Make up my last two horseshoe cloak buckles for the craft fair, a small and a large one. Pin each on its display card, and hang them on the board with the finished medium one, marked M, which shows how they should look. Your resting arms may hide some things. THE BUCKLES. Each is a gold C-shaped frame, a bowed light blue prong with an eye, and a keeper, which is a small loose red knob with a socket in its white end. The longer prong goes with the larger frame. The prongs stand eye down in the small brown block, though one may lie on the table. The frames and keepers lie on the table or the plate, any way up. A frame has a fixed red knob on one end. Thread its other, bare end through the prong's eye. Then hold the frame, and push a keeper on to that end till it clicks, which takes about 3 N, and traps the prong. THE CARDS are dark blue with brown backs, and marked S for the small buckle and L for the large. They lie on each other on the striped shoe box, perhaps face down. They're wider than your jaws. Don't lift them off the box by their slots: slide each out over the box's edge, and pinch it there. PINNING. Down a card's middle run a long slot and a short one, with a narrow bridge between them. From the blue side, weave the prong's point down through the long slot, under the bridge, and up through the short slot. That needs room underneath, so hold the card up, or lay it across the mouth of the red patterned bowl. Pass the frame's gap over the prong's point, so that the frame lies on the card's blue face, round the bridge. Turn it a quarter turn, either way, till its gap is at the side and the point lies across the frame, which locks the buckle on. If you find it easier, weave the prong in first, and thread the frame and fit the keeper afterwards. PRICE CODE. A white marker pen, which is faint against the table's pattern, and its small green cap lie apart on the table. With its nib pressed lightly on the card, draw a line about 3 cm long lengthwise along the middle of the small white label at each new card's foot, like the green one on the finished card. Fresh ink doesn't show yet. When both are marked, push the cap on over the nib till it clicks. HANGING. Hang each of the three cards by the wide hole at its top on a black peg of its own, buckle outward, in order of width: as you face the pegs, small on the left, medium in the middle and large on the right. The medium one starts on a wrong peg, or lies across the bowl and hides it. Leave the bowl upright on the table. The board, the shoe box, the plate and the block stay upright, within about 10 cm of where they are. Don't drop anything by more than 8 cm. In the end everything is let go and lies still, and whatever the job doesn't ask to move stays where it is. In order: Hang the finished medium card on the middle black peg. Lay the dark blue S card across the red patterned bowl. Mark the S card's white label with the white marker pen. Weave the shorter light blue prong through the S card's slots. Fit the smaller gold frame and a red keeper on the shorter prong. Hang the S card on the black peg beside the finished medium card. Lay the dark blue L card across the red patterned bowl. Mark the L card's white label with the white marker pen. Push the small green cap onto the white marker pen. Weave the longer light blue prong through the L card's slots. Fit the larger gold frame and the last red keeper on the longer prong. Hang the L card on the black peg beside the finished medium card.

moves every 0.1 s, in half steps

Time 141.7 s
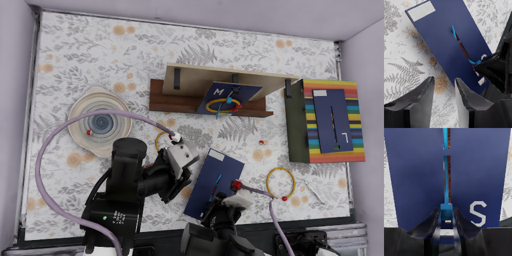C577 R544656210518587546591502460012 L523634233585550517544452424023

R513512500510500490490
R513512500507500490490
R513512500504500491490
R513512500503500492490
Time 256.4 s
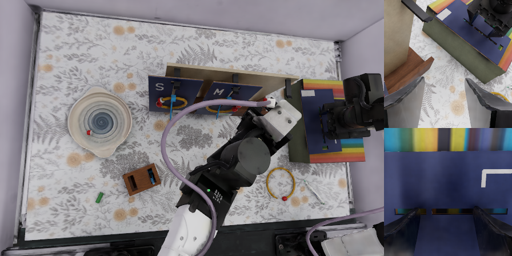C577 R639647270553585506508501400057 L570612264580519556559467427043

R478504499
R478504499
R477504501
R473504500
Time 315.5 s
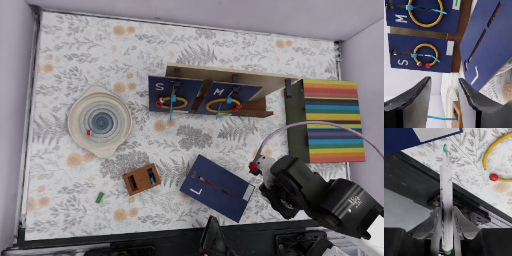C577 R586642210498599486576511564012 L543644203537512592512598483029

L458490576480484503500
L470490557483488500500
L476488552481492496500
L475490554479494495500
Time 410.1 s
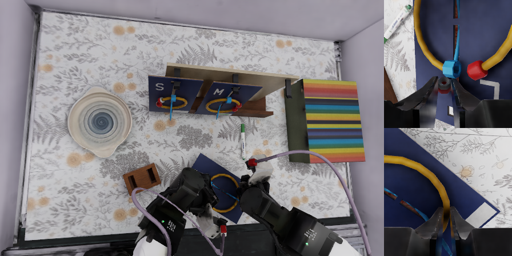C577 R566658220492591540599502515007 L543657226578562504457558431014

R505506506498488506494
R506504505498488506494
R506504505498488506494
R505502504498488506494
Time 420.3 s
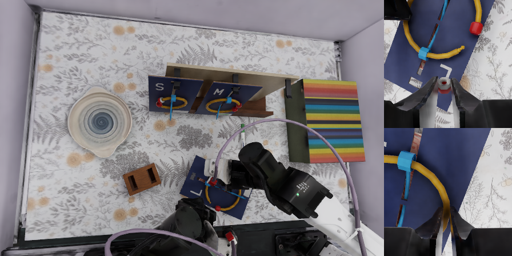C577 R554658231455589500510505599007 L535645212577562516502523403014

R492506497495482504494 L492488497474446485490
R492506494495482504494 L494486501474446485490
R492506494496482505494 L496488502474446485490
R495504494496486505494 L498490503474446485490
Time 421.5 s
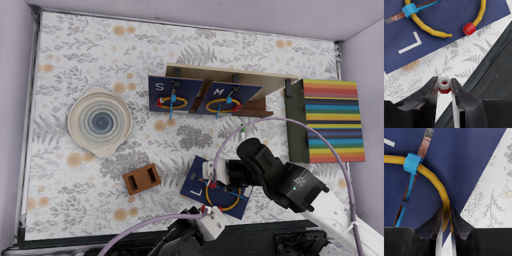C577 R552659231453588493500508600007 L531645204567566535564473428014

L504490518480446480490
L506492519480446480490
L506494522478446479490
L509494522478446479490
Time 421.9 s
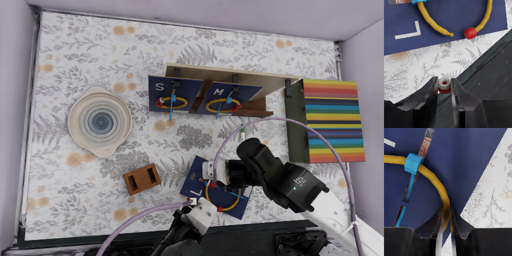C577 R552659231453588493500508600007 L531645204563568539575461446014

L511494523478446479490
L512496524479448482490
L514498525479448482490
L517498528479446482490
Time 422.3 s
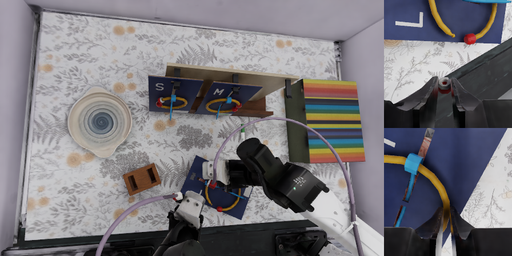C577 R552659231453588493500508600007 L532646203557571541582449475014

L520498530479446482490
L523498532479446482490
L525494533479446482490
L529494534480448480490
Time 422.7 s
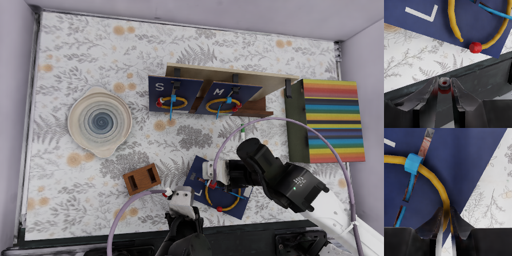C577 R552659231453588493500508600007 L533651202549577540583445504014

L534490535480448480490
L537488537483450480490
L540486537486454482490
L535484536492462484490
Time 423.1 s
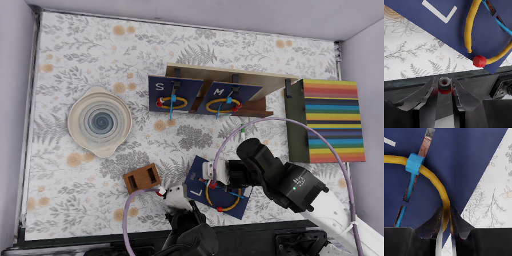C577 R552659231453588493500508600007 L535655202542583535579447531014

L534480535496468485490
L533480537501472486490
L532484534501474488490
L532486534501476488490
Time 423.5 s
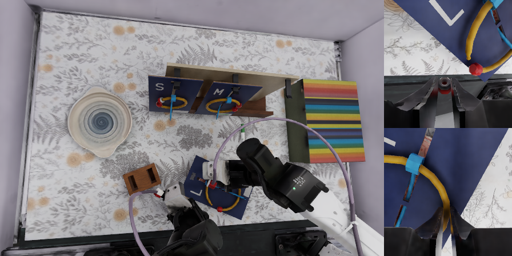C577 R552659231453588493500508600007 L537657203540586532573449545014

L532484534503478490490
L527480535508482489490
L525474533513488490490
L522472534516492489490
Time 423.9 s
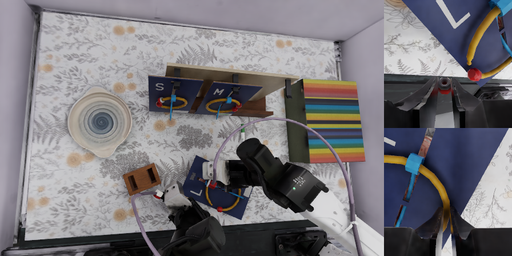C577 R553659231453588493500508600007 L538658203538587531570451553014

L521472533517496490490
L521474533518496493490
L521474533518496493490
L520474530516498492490
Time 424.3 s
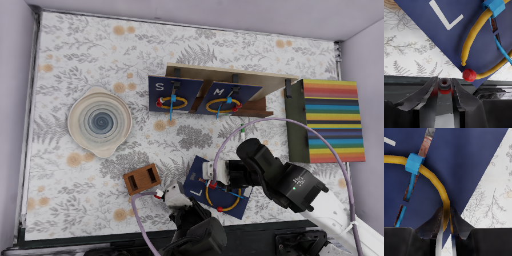C577 R553659231453588493500508600007 L539656204538586534569449552014

L517480525513498492490
L511490516509500494490
L506494509
L502498504
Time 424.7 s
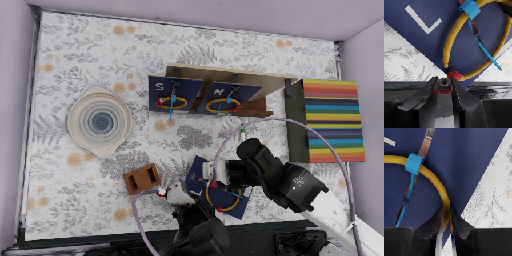C577 R552659231453588493500508600007 L541654207540583538566445550014

hold
L497504498
L498504496
L498504496
L498504496
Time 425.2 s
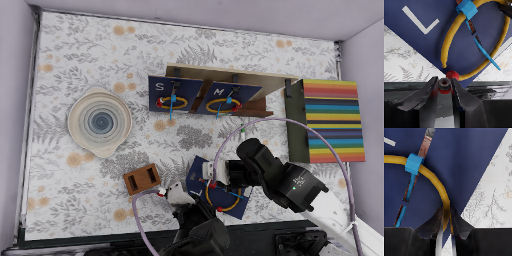C577 R552659231453588493500508600007 L541654207541583538566444550014

L497504498
L498504496
L498504496
L498504496
L497504498
L498504496
L498504496
L498504496
L497504498
L500506500
L500510503
L502512504498500499490
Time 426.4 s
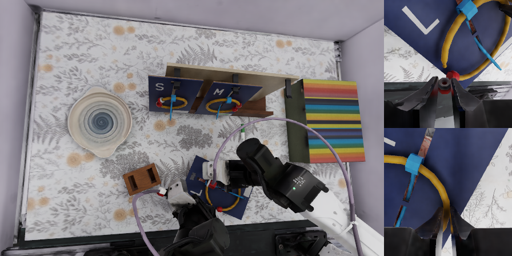C577 R552659231453588493500508600007 L541654207541583538567444549014

L504514505
L507514508
L507512510500500497490
L509512512
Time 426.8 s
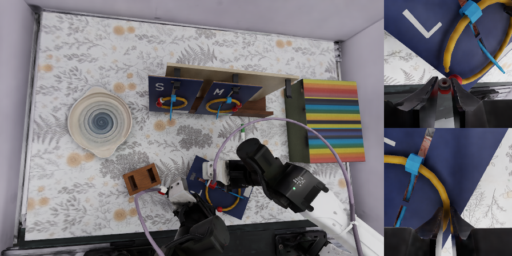C577 R552659231453588493500508600007 L542656207541583537567445549014

L506510512
L506510512
L506510512
L504508511
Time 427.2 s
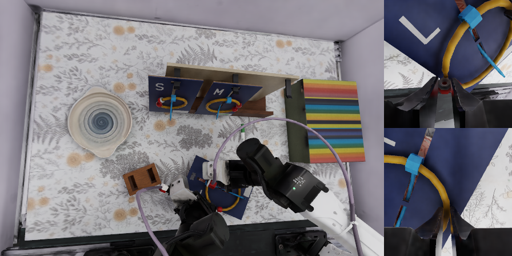C577 R552659231453588493500508600007 L543657208541583537567445549014

L503506510
L501502508
L500502507
L501502506
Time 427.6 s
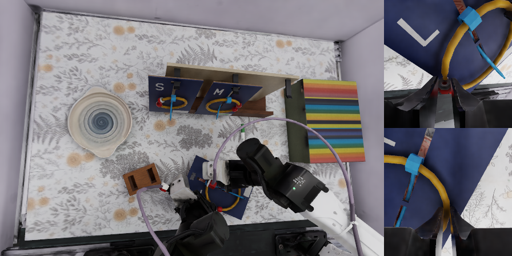C577 R552659231453588493500508600007 L543658209542583537567444549014

L501502506
L499502504
L499502504
hold
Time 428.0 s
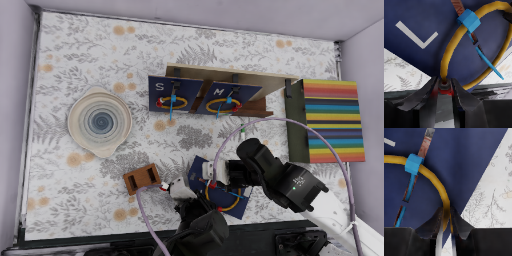C577 R552659231453588493500508600007 L543658209542583537566444550014

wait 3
L497500500
L499500502
L498500503
L498500503
L496500505
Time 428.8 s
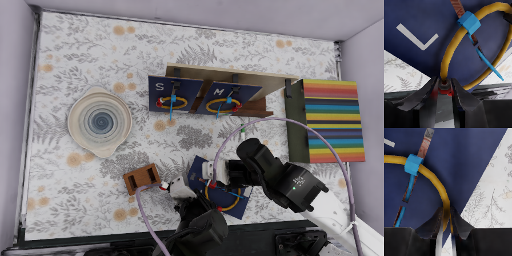C577 R552659231453588493500508600007 L543658209542583537566444550014

L496500505
L496500505
L495500506
L495500506
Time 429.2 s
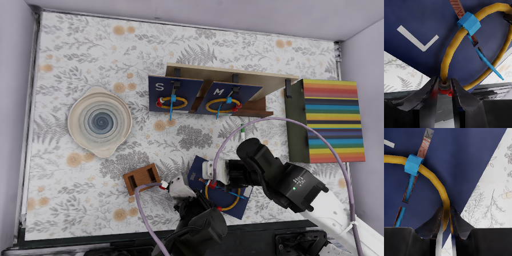C577 R552659231453588493500508600007 L543658210543583536567444549014

L494500508
L495500506
L495500506
L496500505
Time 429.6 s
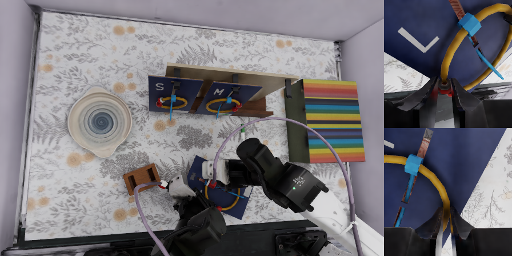C577 R552659231453588493500508600007 L542658210543583536567444549014

L496500505
L496500505
L496500505
L496500505
L496500505
L498500503
L498500503
L498500503
L498500503
L498500503
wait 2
R498498503 L502500497
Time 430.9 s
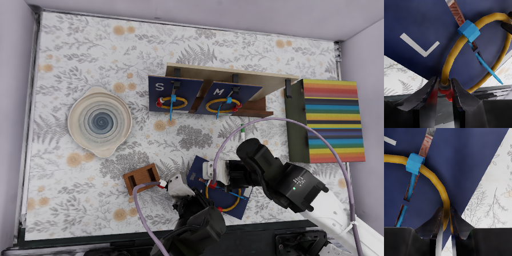C577 R553659230454588493500509600007 L542658211542583538566444550014

R498498503
R498498503
R498498503
R498498503
R498498503
R498498503
R498498503
R498498503
R498498503
R499498502 L500500500
R500498500 L498500503
R500498500 L495500506
R503498500 L493500510
R504500498 L494500508
R505500496 L495500506
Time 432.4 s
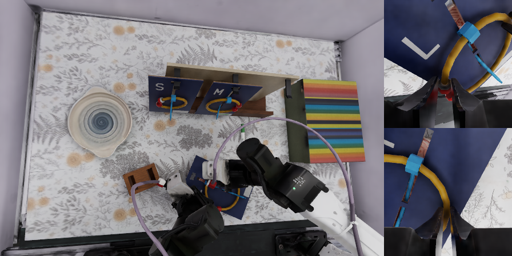C577 R552659231453588493500508600007 L541658211542583537566444550014

R506500495 L500500500
R505500496 L504500495
R504500498 L505500494
R503500500 L506500492
L505500494
L504500495
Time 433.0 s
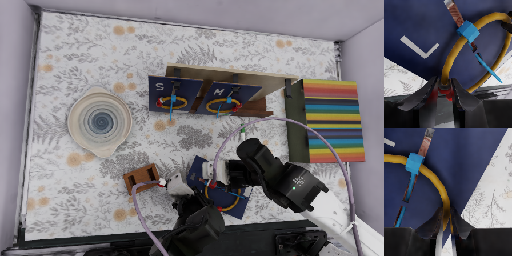C577 R552659231453588493500508600007 L542658211542583537567444549014

L502500497
hold
hold
hold
L501500498498500499514
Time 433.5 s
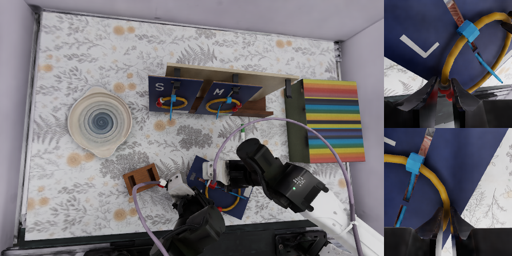C577 R553659231453588493500508600007 L542658211542583537567444549014

L501498498498500499506
L496492495498500499507
R496498505 L494486491
R496498505 L490480490
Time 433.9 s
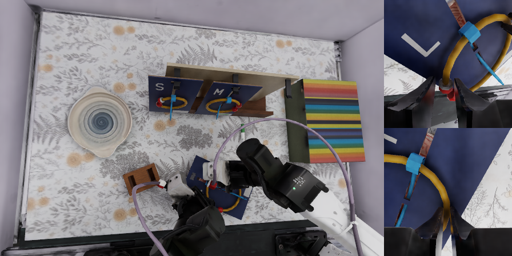C577 R553659230454588492499509600007 L541658211542583537566444550021

R496498505 L488474489
R496498505 L490460490
R495498504 L493446490
R495492504 L496432492
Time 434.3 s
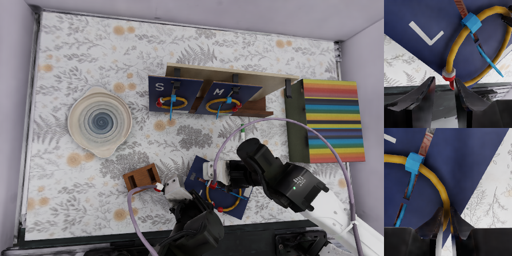C577 R553659230454588492499508600007 L540654209541583537567445550021

R495488504 L496422495
R495484504 L469432505512508501500
R497482500 L440444513524514505500
R500486497 L440460513525516506500
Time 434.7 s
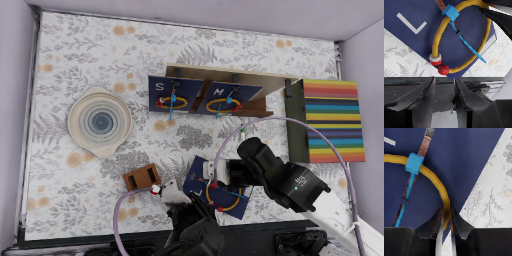C577 R552658231453588493499508600007 L537645210543581541566442547021

R500484497 L432466514533522509500
R498480499 L428482506534530515500
R498480499 L440496503526526515500
R498480499 L437498501528530516500
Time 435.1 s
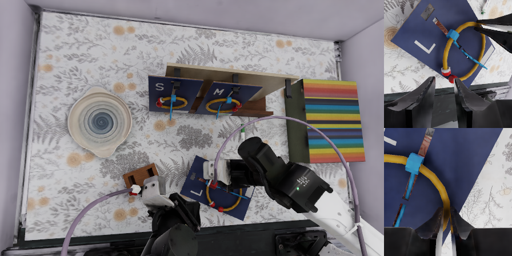C577 R553657231454588493500508600007 L525639215542573554570436532021

R500480497 L440498500532536517500
R502480497500510503494 L428506504539540519500
R502482497500520503494 L424506506544540518500
R506484495500530503494 L434510501547546517500
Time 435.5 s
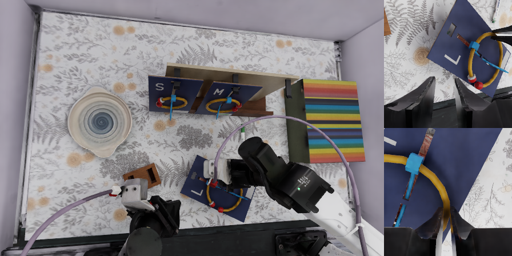C577 R553656231455589494504509600007 L512640217541567562577438515021

R506484492502536504494 L446510502550548517500
R506486489502528504494 L474504501538544513500
R503488490502528504494 L484500501539542511500
R500492493502526504494 L489496502540540510500
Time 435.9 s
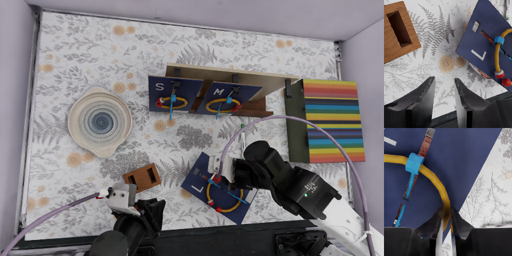C577 R555655231455589501518508598007 L504643217545560566582443497021

R502494491502526504494 L483500502541536508500
R502494491502518504494 L490494503532528507500
R497490490504516505494 L502490501532530507500
R497490490504514505494 L504488501531528505500
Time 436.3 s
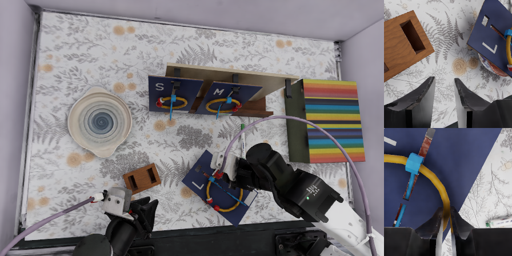C577 R556655231455589505528508596007 L500645218547554569584447484021

R496490489504514505494 L499492502531526505500
R496492489504514505494 L493494502529522504500
R494492488504514505494 L496494502529524504500
R492492487504510505494 L503492500525522503500
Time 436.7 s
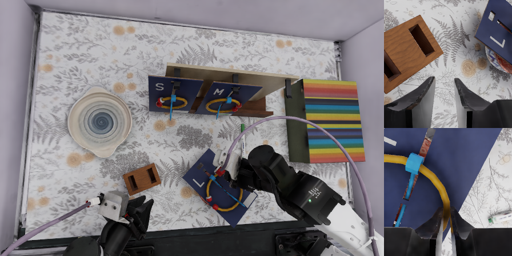C577 R557655231456590508534508594007 L497647218548549572584451477021

R496492485502518507494 L508488499520520503500
R498492483502524507494 L513484500517518500500
R496492485504520505494 L512484501513516500500
R491490488504514505494 L509486502511512498500
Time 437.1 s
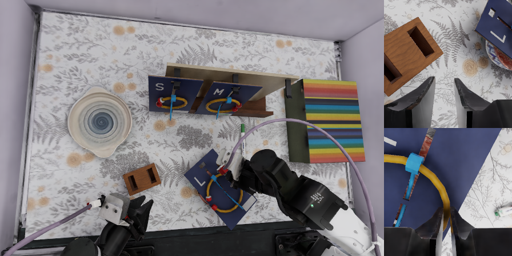C577 R558655230457590512543508590007 L497646218551547572584454471021

R488490493505506506494 L509488502511512498500
R490492493504504505494 L509490502508510499500
R490492493504502505494 L507494500506506499500
R490492490504500505494 L506498499
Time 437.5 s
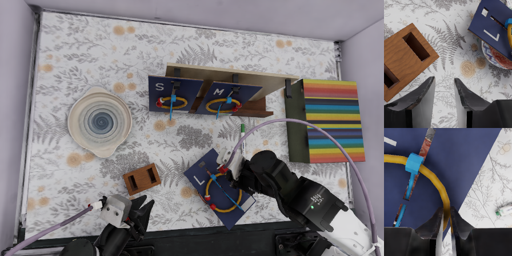C577 R558655230457589514545508589007 L498645218554544572582455466021

R492492491504500505494
R493494492
R496498499
hold
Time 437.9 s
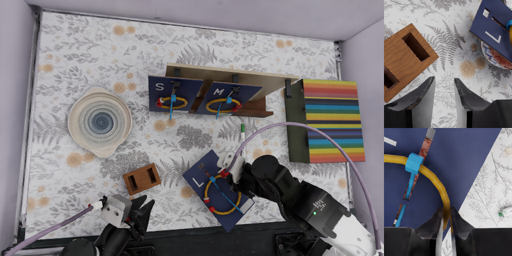C577 R557654229455588515545508589007 L498645218554544572582455466021

hold
R503504500
R503504500
R503504500
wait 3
R504502498498510499494
R506502495498520499494
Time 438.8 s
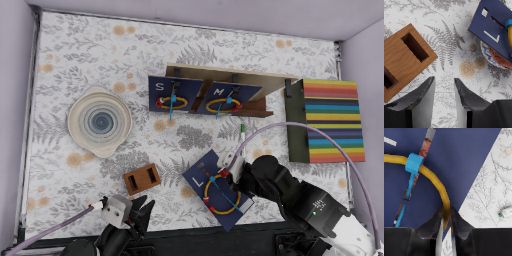C577 R557654229456588516546508588007 L498645218554543572582454465021

R509502492498530499494
R507498490502536501494
R503490492503538502494
R502486497504540505494
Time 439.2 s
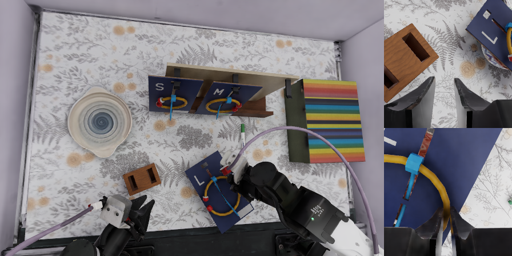C577 R559656226460589521559508580007 L498645218554544572582455466021

R501486498504542505494
R504490498504542505494
R504490495503542502494
R504490495505542504494
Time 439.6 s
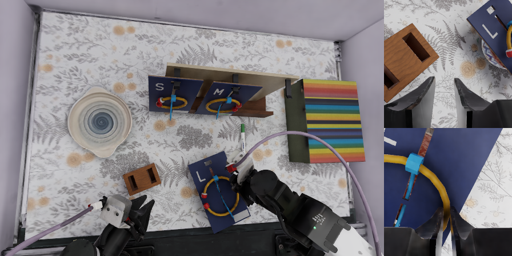C577 R560655225464589528572508569007 L498645218554544572582455466021

R501488496505542504494
R505490494503544502494
R504490495503544502494
R505492494503544502494
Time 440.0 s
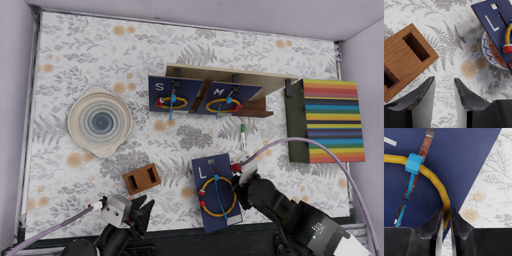C577 R559655223469589534583508554007 L498645218554544572582455466021

R509494492503544500494
R513494490503544500494
R513494490503544500494
R513494490503544500494
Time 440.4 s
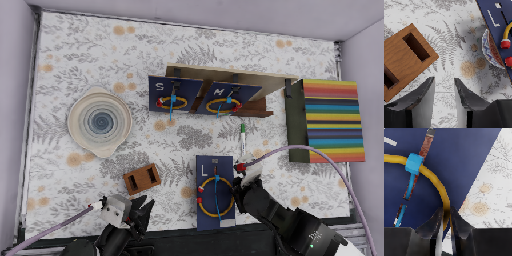C577 R559655221474589539591509541007 L498645218554544572582455466021

R513494490502544497494
R512494491502544497494
R512494491502546497494
R508492496504546498494
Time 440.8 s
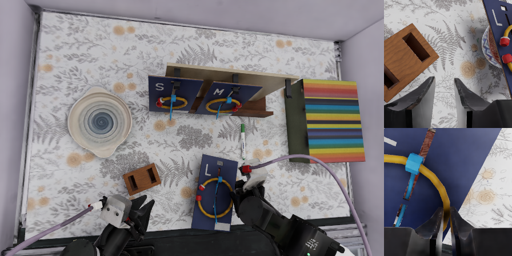C577 R560655218483589542597509521007 L498645218554544572582455466021

R504490498504546498494
R500488500507546498494
R497488500507546498494
R497490500505544496494
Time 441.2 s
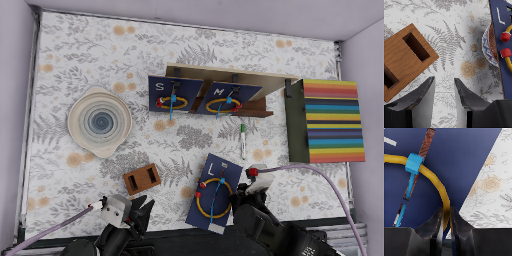C577 R559655216490589544599509505007 L498645218554544572582455466021

R502492504505534496494
R506492509506524495494
R506492512506514495494
R505492514508508493494
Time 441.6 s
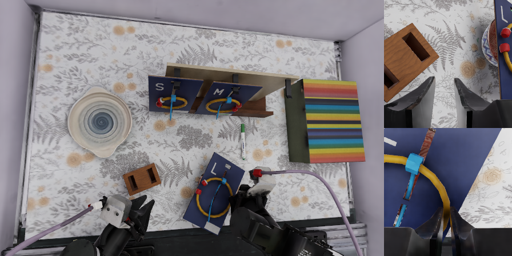C577 R559655214495589545599510492007 L498645218554544572582455466021

R502492514508506493494
R500492513508504493494
R499494512506504495494
R502496507
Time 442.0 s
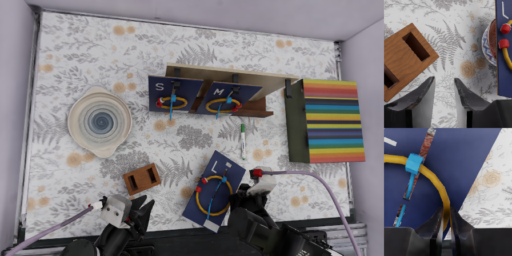C577 R559654216497588547599508490007 L498645218554544572582455466021

R505498504
hold
hold
hold
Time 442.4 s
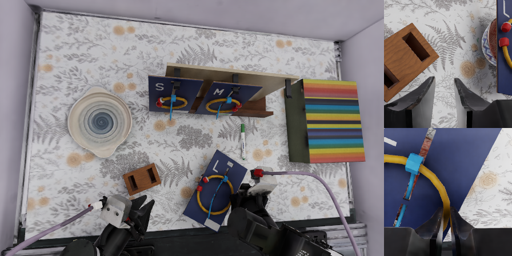C577 R560654216499588548599507490007 L498645218554544572582455466021

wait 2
R497506500
R497512500
R497518500
R497524500
R498524499
R501524498
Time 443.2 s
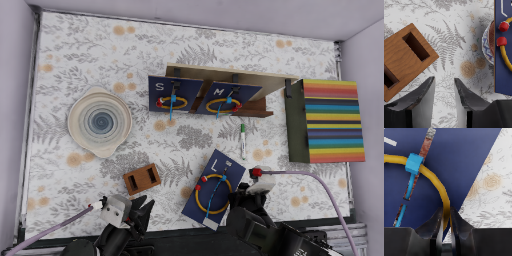C577 R559654217498588548599508490007 L498645218554544572582455466021

R505526496
R508530496
R509532494
R510532493
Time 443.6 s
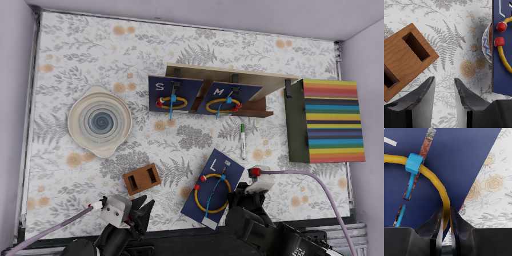C577 R558655217498587548599508490007 L498645218554544572582455466021

R509530494
R509526494497500498514
R509524494497500498511
R509522494497500498510
